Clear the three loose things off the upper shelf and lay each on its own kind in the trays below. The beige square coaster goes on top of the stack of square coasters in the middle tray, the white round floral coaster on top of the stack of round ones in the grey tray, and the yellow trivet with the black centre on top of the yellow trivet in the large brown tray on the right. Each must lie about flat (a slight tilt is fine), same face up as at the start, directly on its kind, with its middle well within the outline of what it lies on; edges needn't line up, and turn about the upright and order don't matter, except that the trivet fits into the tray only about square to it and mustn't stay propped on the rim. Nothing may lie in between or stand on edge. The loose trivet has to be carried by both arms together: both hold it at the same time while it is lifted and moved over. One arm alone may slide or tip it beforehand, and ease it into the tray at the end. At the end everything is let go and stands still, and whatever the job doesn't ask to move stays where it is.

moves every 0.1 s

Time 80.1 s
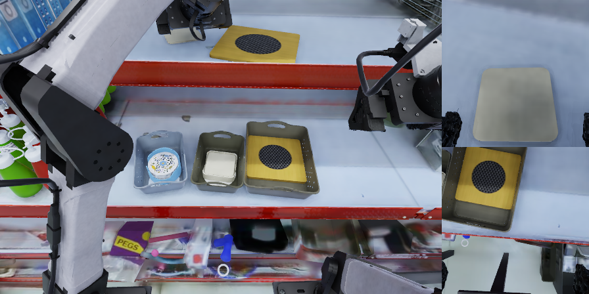C547 R571561322497588548600500505094 L489545384470554579594501535093

L496501499
L498501499
hold
hold
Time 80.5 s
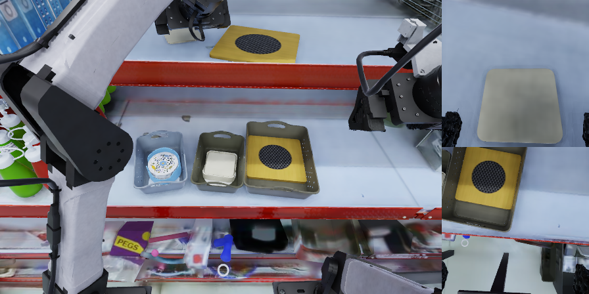C547 R571561322497588548600500505094 L488545384469554578593501536093

hold
hold
hold
hold
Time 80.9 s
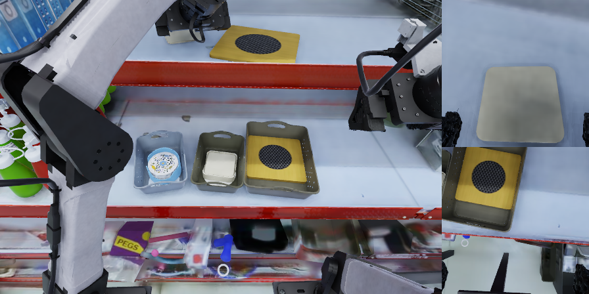C547 R571561322497588548600500505094 L488546384469555578593502536093

L500498500
L500498500
L500497500
L500496500
L500496500
L500496500
L500496500
L500496500
L500496500
L500496500
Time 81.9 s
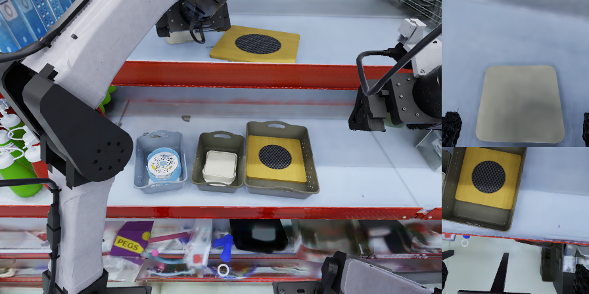C547 R571561322497588548600500505094 L488546384468555577593502536093

L498499505
L495502510
L494507514501502500500
L495510514
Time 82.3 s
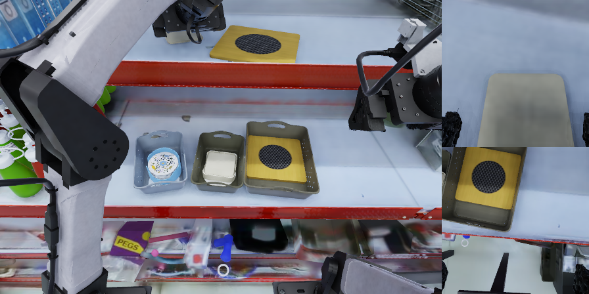C547 R571561322497588548600500505094 L485548387467554577593503538093

L499509513501504499500
L503501510502503498500
L505501506502503498500
L505503504501503499500
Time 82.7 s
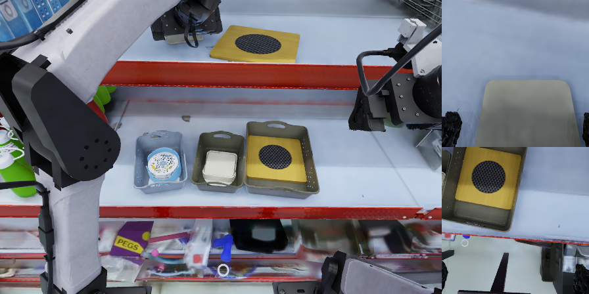C547 R571561322497588548600500505094 L484550390468554578593502537093

L504507503500503499500
L504508502
L503508501
L504507500
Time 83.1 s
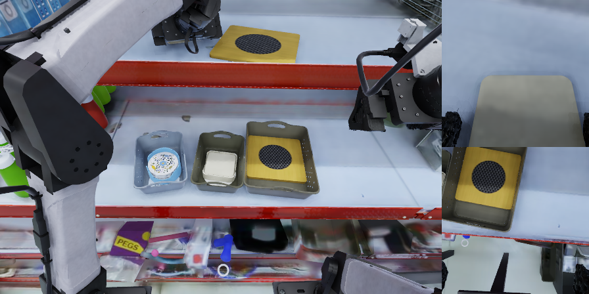C547 R571561322497588548600500505094 L484553390468553578593501537093

L504505500
L504505501
L504505501
L504505500
L504505500498502500495
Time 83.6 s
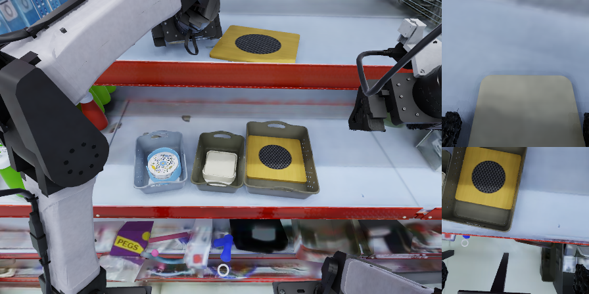C547 R571561322497588548600500505094 L484553390469553579593500537092

L504505500498502500495
L503505500498502500491
L503505500498502500491
L503505500498501500491
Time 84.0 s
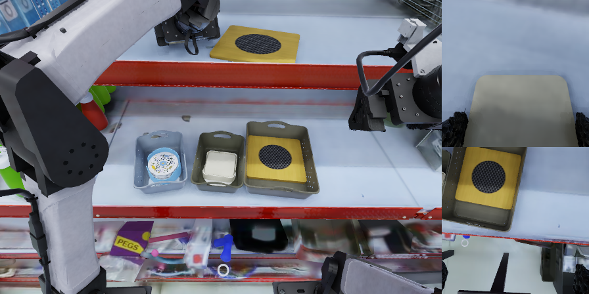C547 R571561322497588548600500505094 L485553390470553579593500536081

L502504500498501500491
L502504500498501500491
L501504500499501500495
L501504500499500501495
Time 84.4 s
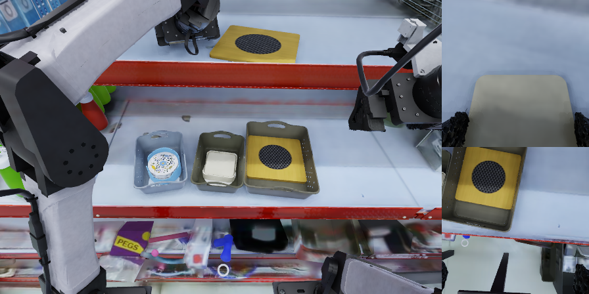C547 R571561322497588548600500505094 L485553390470553579593500536080

L501504500499500501495
L501504500499500501506
L501503500
L501504500
L500503500
L500504500
L500503500
L500503500
L500504500
L500503500
L500504500
L500503500
L500503500
L500498497
L500492494
L500482489
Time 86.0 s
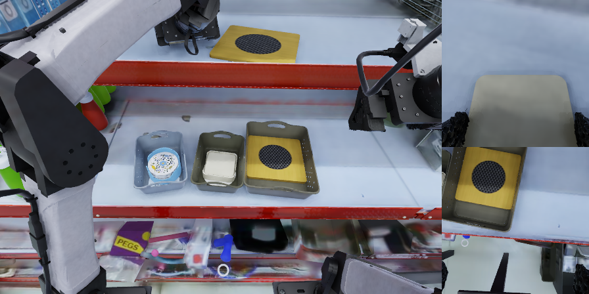C547 R571561322497588548600500505094 L485552389470554579594501535080

L500473484
L502467478502501500500
L503464472504501499500
L503463464505501499500
